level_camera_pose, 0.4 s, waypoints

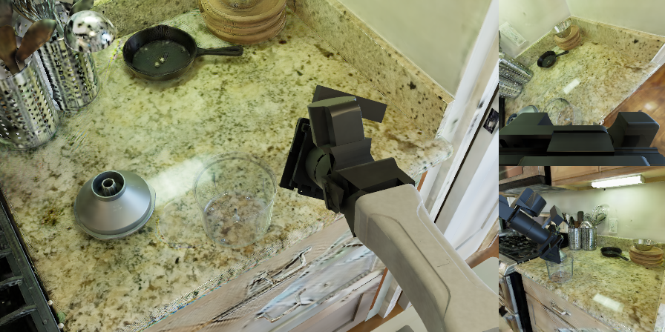R 80 698 517, -13 65 75, 95 29 -8, 43. Camera 850, 0 79 61, 100 0 0
R520675379487565575595529492043

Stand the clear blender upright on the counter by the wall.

R511676376494571571600508500045
